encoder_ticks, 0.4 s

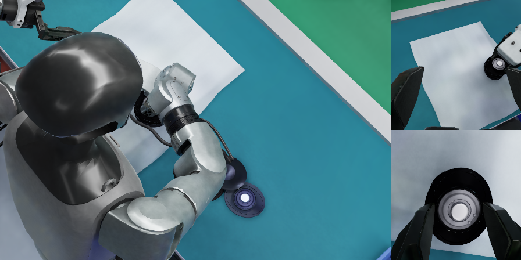R joints -73 6 68 27 -1 47 57, 203 124 53, -12 34 -93, 94 33 0, 44. L joints 16 39 75 -50 -15 77 -85, 153 279 237, 75 -32 -58, -36 -93 5, 82. Camera -51 -319 1230, 22 27 -94, 78 -63 0
1213,2113,2822,2359,2032,2585,2694,44,2226,2490,2906,1479,1874,2923,1079,82

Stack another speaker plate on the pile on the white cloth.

1216,2118,2824,2369,2031,2580,2689,57,2226,2490,2906,1479,1874,2923,1079,82
